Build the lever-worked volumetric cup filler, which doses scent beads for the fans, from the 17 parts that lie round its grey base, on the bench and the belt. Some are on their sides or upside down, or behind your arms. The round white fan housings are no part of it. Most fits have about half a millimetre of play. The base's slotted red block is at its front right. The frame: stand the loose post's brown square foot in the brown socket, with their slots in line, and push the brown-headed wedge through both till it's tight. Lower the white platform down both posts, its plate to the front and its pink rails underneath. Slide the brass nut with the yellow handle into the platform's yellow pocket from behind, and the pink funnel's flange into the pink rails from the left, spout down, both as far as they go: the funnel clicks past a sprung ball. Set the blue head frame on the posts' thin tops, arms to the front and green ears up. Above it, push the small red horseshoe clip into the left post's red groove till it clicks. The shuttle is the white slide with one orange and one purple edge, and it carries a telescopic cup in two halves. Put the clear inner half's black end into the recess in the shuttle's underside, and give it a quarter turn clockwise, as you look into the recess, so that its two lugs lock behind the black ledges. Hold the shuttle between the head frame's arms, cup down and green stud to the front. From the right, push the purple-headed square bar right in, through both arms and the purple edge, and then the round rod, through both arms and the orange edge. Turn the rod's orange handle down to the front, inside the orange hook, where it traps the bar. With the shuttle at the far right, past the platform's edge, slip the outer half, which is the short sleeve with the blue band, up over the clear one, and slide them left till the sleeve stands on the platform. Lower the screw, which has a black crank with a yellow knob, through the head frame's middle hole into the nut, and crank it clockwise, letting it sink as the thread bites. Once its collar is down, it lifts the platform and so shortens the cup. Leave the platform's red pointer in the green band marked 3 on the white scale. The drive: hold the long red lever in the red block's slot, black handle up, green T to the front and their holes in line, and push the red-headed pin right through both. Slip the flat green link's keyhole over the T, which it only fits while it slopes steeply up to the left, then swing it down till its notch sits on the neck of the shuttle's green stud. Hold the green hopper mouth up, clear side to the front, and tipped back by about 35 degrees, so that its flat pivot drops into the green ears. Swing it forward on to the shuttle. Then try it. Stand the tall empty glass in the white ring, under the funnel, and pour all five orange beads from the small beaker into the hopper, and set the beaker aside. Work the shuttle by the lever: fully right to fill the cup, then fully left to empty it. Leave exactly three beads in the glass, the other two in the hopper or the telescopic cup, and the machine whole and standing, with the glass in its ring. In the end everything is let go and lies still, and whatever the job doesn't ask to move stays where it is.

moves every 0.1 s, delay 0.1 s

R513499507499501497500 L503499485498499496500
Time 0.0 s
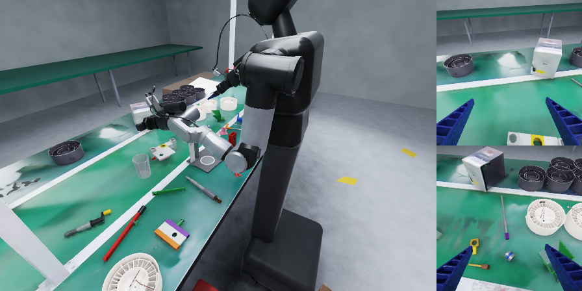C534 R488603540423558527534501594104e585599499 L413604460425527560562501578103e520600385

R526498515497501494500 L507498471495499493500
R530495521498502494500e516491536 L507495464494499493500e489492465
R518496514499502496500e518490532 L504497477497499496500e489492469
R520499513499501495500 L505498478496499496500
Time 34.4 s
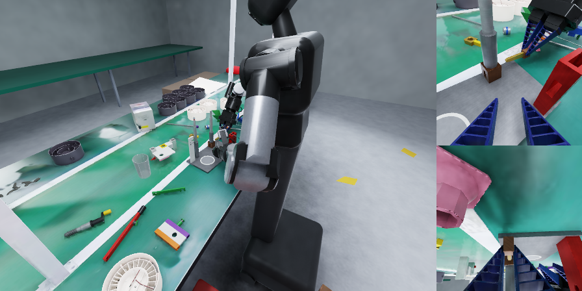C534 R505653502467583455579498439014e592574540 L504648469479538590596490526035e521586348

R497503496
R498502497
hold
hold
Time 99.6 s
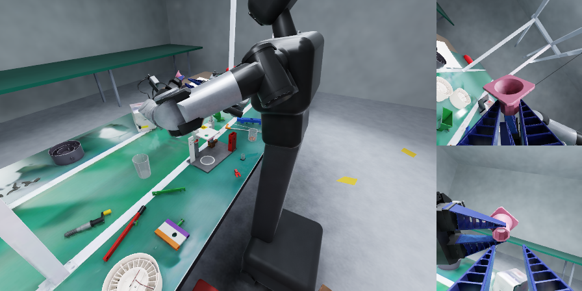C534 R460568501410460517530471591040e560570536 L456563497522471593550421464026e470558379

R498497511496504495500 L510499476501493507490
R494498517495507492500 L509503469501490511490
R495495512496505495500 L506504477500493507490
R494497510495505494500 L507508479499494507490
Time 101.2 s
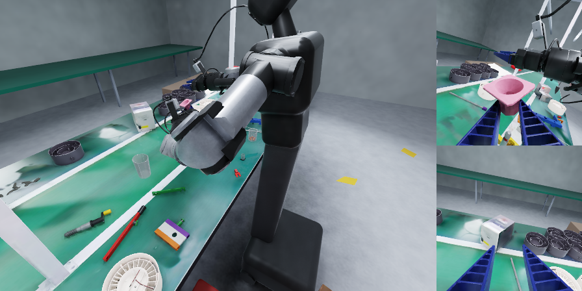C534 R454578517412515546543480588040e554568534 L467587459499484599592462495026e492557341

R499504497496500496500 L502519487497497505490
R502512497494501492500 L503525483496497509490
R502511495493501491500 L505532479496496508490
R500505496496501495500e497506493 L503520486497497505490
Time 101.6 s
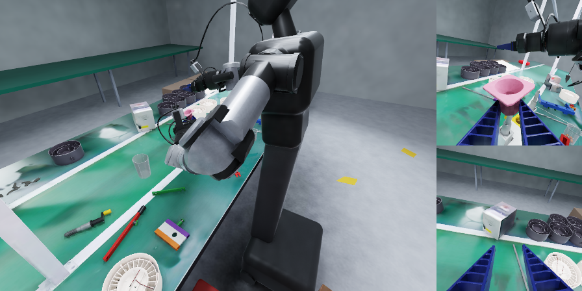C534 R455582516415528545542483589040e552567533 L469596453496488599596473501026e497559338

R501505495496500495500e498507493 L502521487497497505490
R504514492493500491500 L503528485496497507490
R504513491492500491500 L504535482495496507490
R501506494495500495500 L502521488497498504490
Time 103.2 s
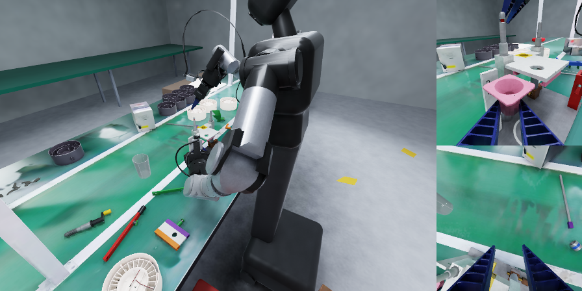C534 R466600488440580508523507597040e544567527 L477627442488499599599499512026e510573340

R514505471490493492500e497490505
R510503478492495494500e497486509
R509501483494495495500
R515503472491492493500
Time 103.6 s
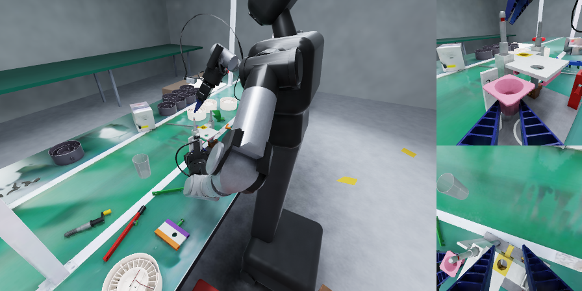C534 R472602477449586492515518597040e543564528 L477628442488499599599499512026e510573340

R510501478492494495500
R511501478492494496500e501494506
R516501472490492494500e501494506
R512501481493493496500
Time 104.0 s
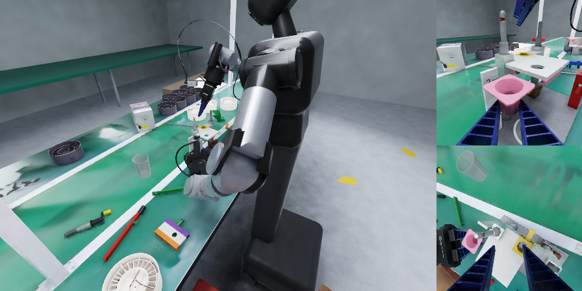C534 R477602467456587477508529595040e543564528 L477628442488499599599499512026e510573340

R511501480493494497500
R515502477492493496500
R514501478492493496500
R507501489495496498500e501499502
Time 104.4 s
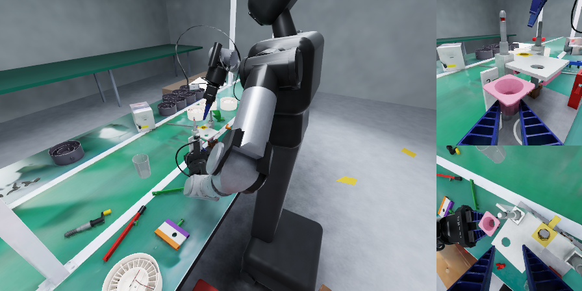C534 R484603457466586462499540592040e544565528 L477628442488499599599499512026e510573340

R505501491496497498500e501498503
R507502491496496498500
R507502489496496498500
R506502491497498498500
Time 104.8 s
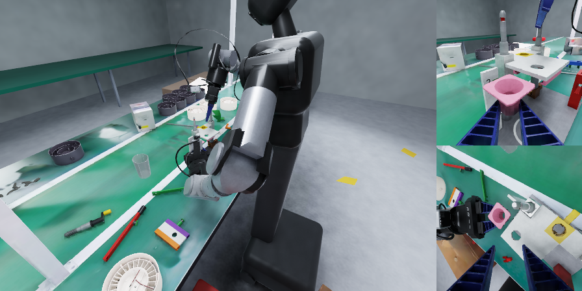C534 R486603454469584456495545589040e545566528 L477628442488499599599499512026e510573340

R504501493497498499500
R504501493497498499500
R503501494498499499500
R503500494498498499500
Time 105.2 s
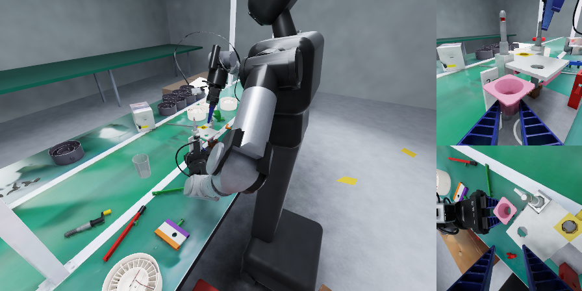C534 R488604451472583452493548587040e546567528 L477628442488499599599499512026e510573340

R504501494498498499500
R502501495
R501500497
R501500498
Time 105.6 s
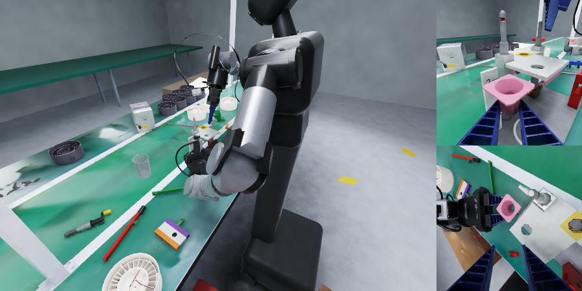C534 R489604450474583450492550587040e546568527 L477628442488499599599499512026e510573340

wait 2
L502500502
L504500504
L504499504
L504500504499500501490
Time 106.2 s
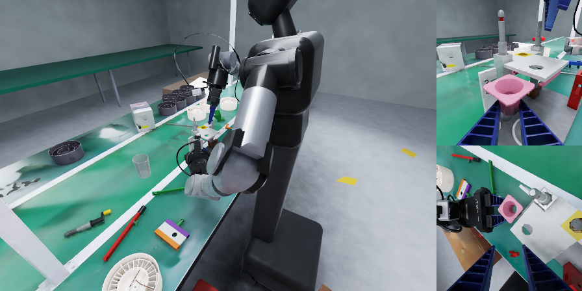C534 R489604450474583450492550586040e546568527 L477628443488500599599499512026e511573340

L504500505
L504499505
L504499505
L505500505
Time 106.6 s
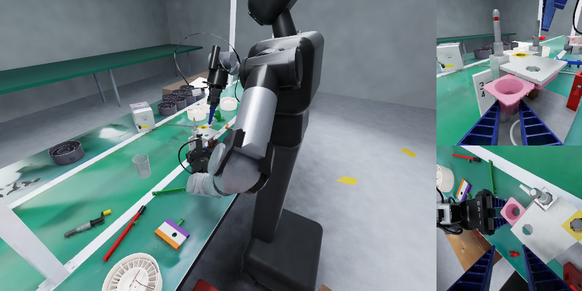C534 R489604449474583450492550586040e546568527 L479628445488501599599500512026e511574339

L506501506
L504501505
L500500500
L500500500
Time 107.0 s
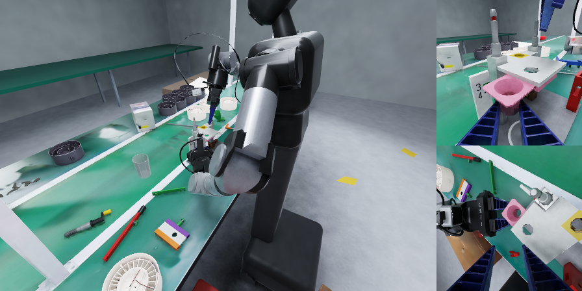C534 R489604449474583450492550586040e546568527 L479628446487501599599500513026e512574340

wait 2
L499500498
L497500496
L496500495
L496500496
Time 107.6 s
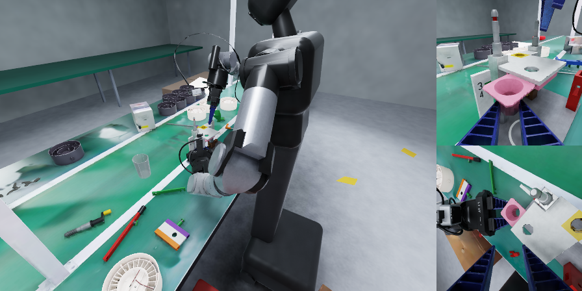C534 R489604449474583450492550586040e546568527 L479628444488501599599500512026e511574339

L497500498
L498499499
hold
hold
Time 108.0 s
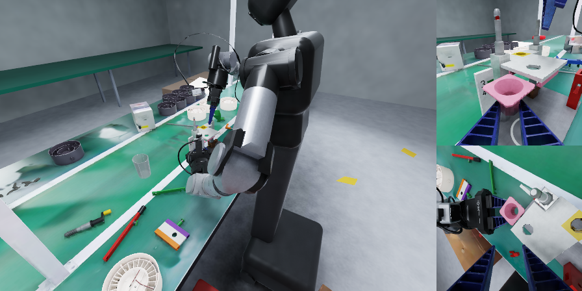C534 R489604449474583450492550586040e546568527 L478628444488501599599500512026e511573339

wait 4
L501500502499499500490
L503500504497499501490
L505500504
L504500503
L504501504
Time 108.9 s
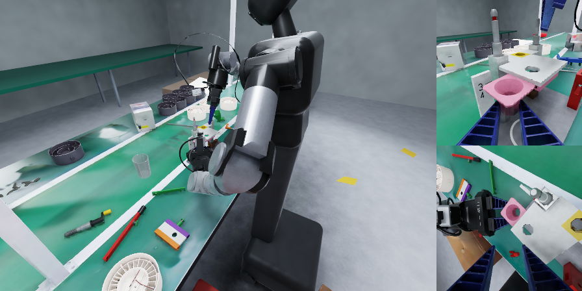C534 R489604449474583450492550586040e546568527 L479627445487503599599501513026e512573338

L505501506
L505501505
L500500500
L500500500
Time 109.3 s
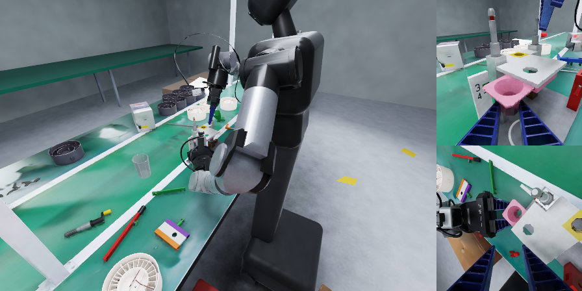C534 R489604449474583450492550586040e546568527 L480628446487503599599501513026e512573339

hold
hold
hold
L502501502
L503501503499500500490
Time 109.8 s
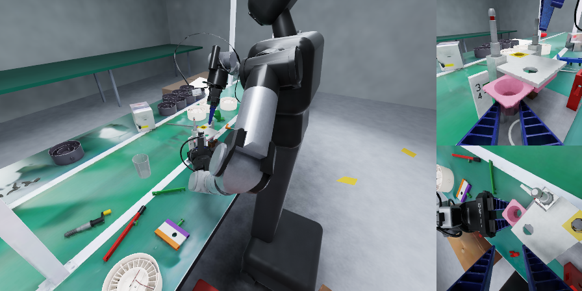C534 R489604449474583450492550586040e546568527 L479628446487503599599501513026e512573339

L504501505
L506500505
L507499503
L507499503
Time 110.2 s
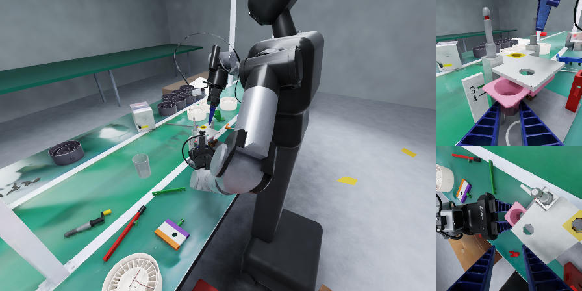C534 R489604449474583450492550586040e546568527 L481628448487504599599501513026e513573339

L507500504
L507500505
L506500505
L506500506
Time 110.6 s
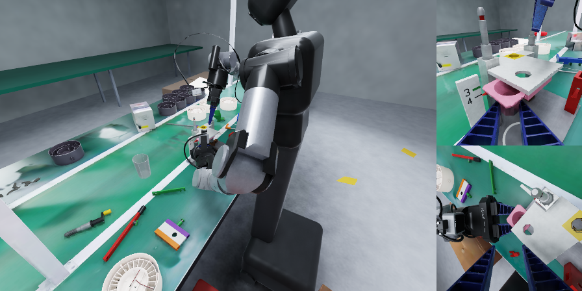C534 R489604449474583450492550586040e546568527 L482628450486504599599501514026e514574339

L506500506
L506500506
L506500506
L506500505
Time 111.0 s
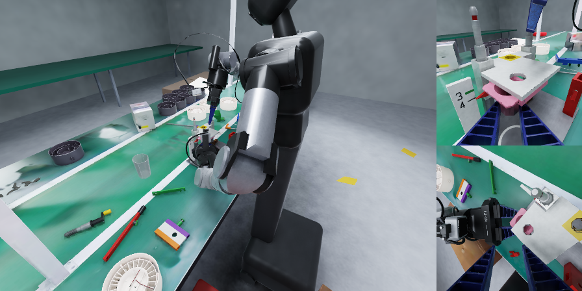C534 R489604449474583450492550586040e546568527 L484628452486504599599501513026e514575339

L506500505
L507500505
L505500503
L504500503
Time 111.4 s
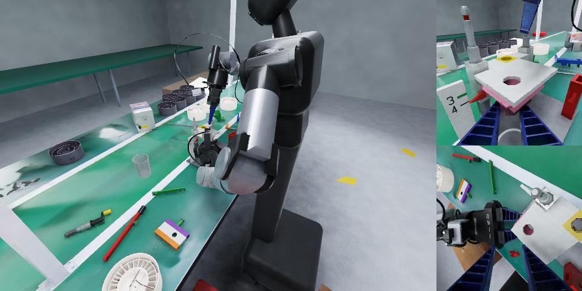C534 R489604449474583450492550586040e546568527 L485628454486504599599501513026e515576340

L505500503
L505500504
L505500503
L504500502
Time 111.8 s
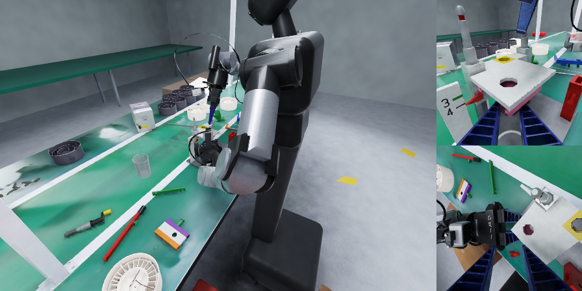C534 R489604449474583450492550586040e546568527 L486628455487504599599501513026e515576340

L504500502
L504500502
L500500500
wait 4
L501500500500500500514
L501500500500500500507
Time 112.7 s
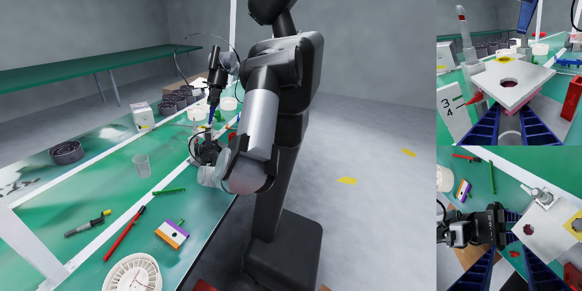C534 R489604449474583450492550586040e546568527 L486628455487504599599501513026e515576340

hold
hold
hold
hold
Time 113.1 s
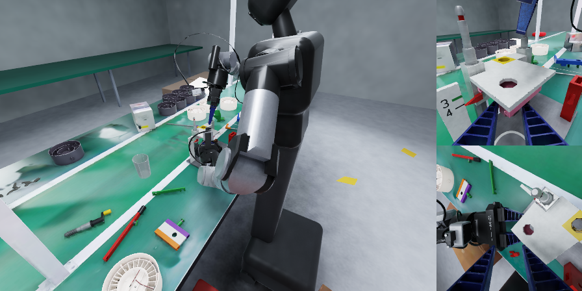C534 R489604449474583450492550586040e546568528 L486627455487504599599501513032e515576340

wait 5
R508504513500501499500 L501500494
R515508525501503499500 L501500487
R517510531502505499500 L501500483
R511505517 L500500490
R511505518502502499511 L500500490
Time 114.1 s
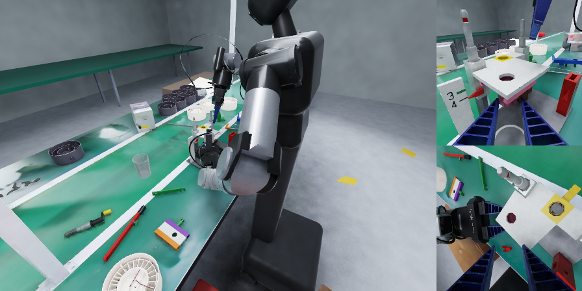C534 R495607458473584452497549587040e555569534 L488627450487504599599501513032e516574338

R515507526502503499511 L500499486
R518509531502505498506 L501500483
R511505517501503499500 L500501490
R511505517502502499500 L499501496
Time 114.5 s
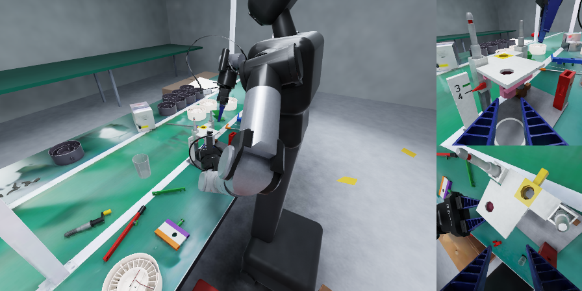C534 R500610467472585456502547589050e563569538 L488627446487504599599501513032e517572336

R515507526503503499500 L498500499
R518509531503504498500 L498500499
R511505517e518502504 L498500499
R510505518502502499500e518502503 L498500499
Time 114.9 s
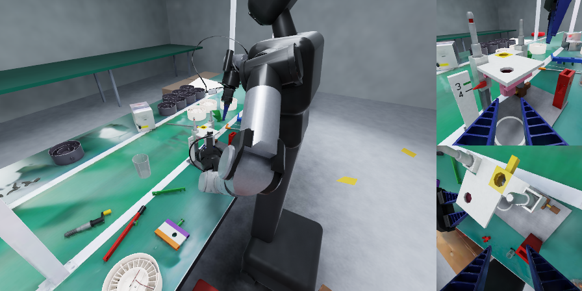C534 R506613477473587460506543590050e572568542 L488627445487504599599501513032e517572336

R515507525503502499500 L498500499
R519509531504503498500
R511505517
R510505518502502499500
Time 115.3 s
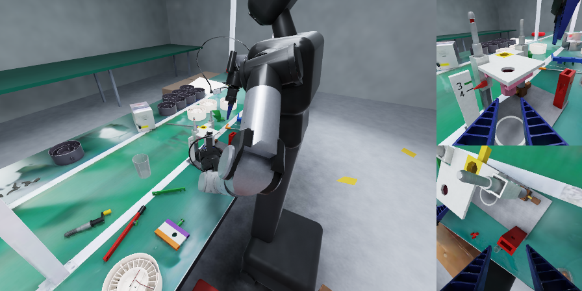C534 R512616486473589464510540591050e580567545 L488627445487504599599501513032e517572336

R515507525503502498500
R519509531504503497500
R511505518
R511505518502501499500
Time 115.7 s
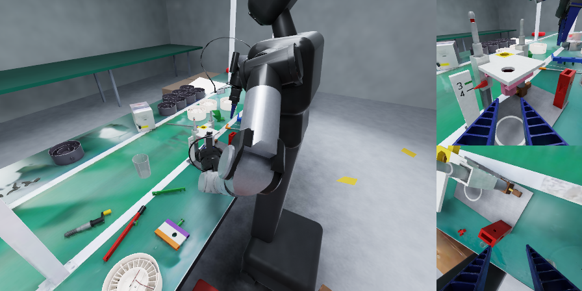C534 R518619495475591468513536592050e588564547 L488627445487504599599501513032e517572336

R515507525504501498500
R519509531505503497500
R511505518502501498500e514498500
R511505518502501498500e512498499
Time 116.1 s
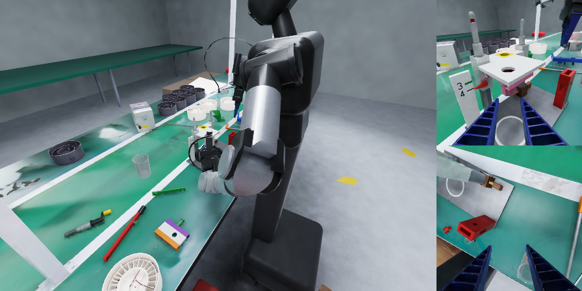C534 R524621505477593473516531594050e596560548 L488627445487504599599501513032e517572336

R515507525504501498500
R519510532505502496500
R511506519503502498500
R511505519503501498500
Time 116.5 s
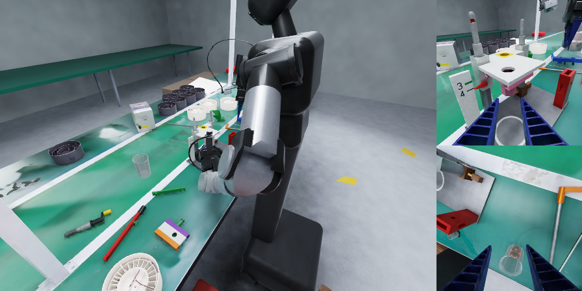C534 R530625514480595478518526595050e602557548 L488627445487504599599501513032e517572336

R516507526504500497500
R519509531505501496500
R511505518503501497500
R511505519503500497500
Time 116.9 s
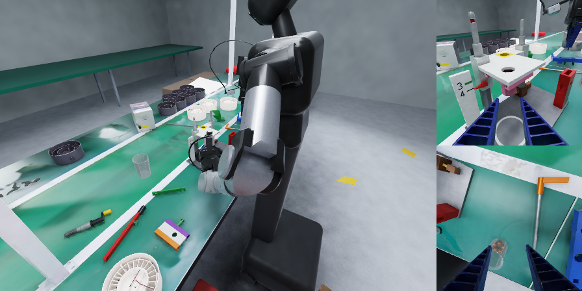C534 R536627523484597483519520596050e606553549 L488627445487504599599501513032e517572336

R515507527505499497500
R519509532505500496500
R511505519503501497500e506499498
R511506519503501497500e504501498
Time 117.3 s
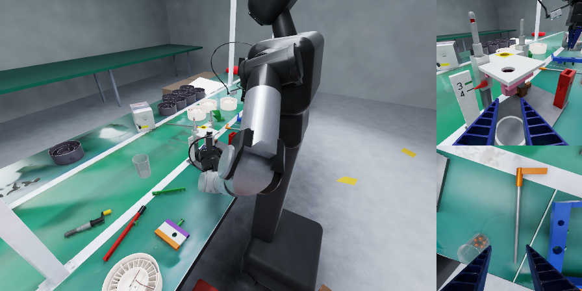C534 R542630533489599489519513597050e609550549 L488627445487504599599501513032e517572336

R515508525504499496500
R518509530505499495500
R516509526504499496500
R515510522504500497500
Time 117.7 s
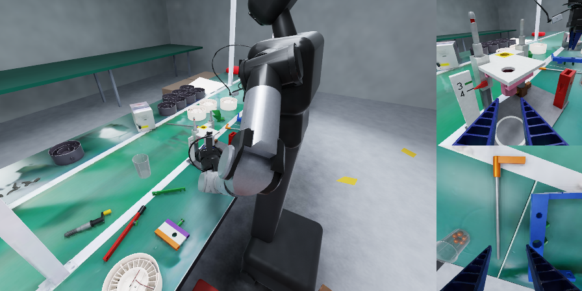C534 R547634542493600493518508598050e611549549 L488627445487504599599501513032e517572336

R513508519503500497500
R510506514502499497500
R507506512502500498500
R505506509
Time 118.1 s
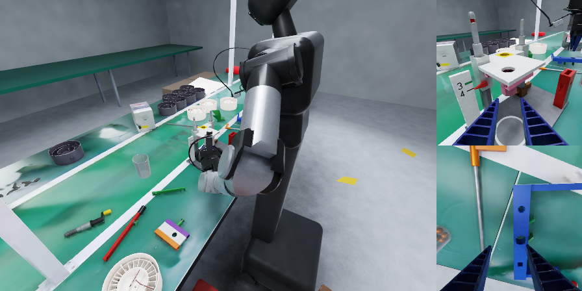C534 R552637549497600497517503599050e612549548 L488627445487504599599501513032e517572336

R504505507501500499500
R504504506
R503504505501500499500
R503504505
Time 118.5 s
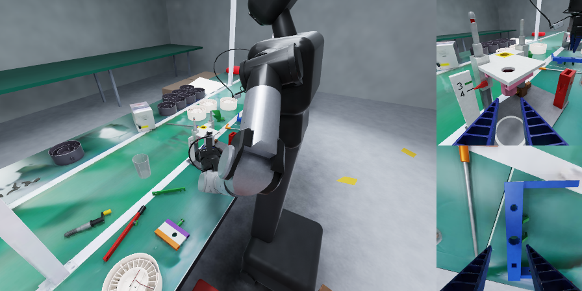C534 R554639551499600499517501599050e612549548 L488627445487504599599501513032e517572336

R503504504501499499500
R503504505
R502502503
R500500502
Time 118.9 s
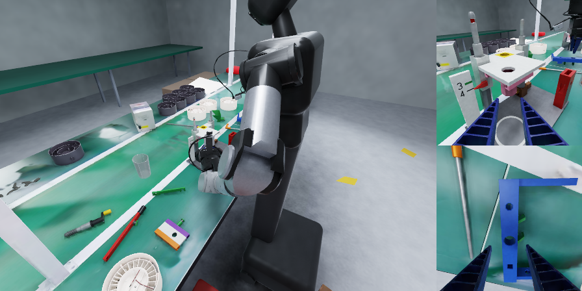C534 R555640553499600500516501599050e612550548 L488627445487504599599501513032e517572336

hold
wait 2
R502509501
R503516500500501499500
R504517498
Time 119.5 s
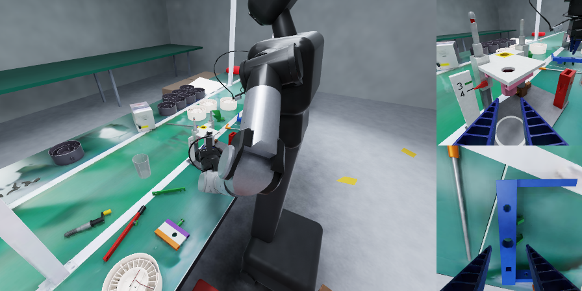C534 R555643553499600500516500599050e612550548 L488627445487504599599501513032e517572336

R501509500
R500507500
R500508501
R500508500
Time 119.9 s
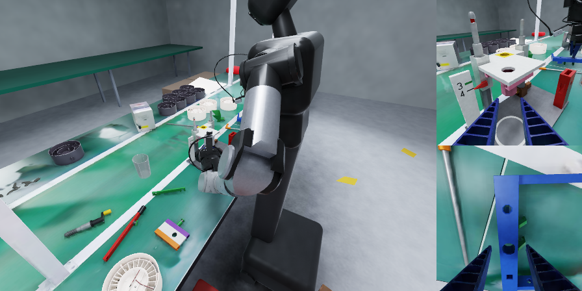C534 R556647552500600500517500599050e611554547 L488627445487504599599501513032e517572336

R500507501
R500506500
R500505500
R500505500
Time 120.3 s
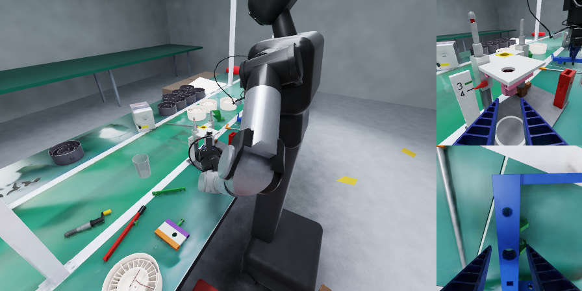C534 R556650552500600500517500599050e611555546 L488627445487504599599501513032e517572336

R500505500
R499503501
R499501501500500500460
R500500501500500500460
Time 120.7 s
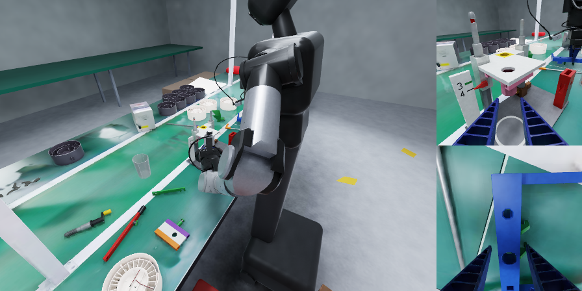C534 R556651553500600500517500599037e611556546 L488627445487504599599501513032e517572336

R500500500500500500463
R500500500500500500473
R500500500500500500473
R500500500500500500473
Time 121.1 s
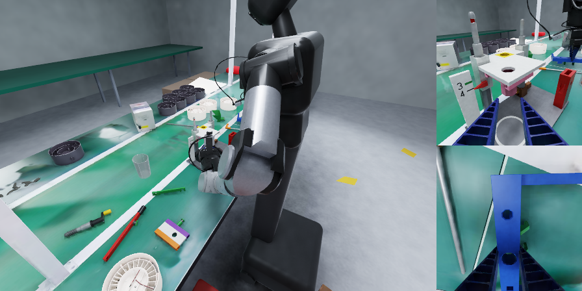C534 R556651553500600499517500599028e610556546 L488627445487504599599501513032e517570335

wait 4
R498489497499501499490 L504481490503501501500
R496477495497502498490 L509461481506503503500
R491471494495503498490 L509454484506506503508
R489471491494505497490 L506452490506508502508
R487471487492507495490 L502451500506510502505
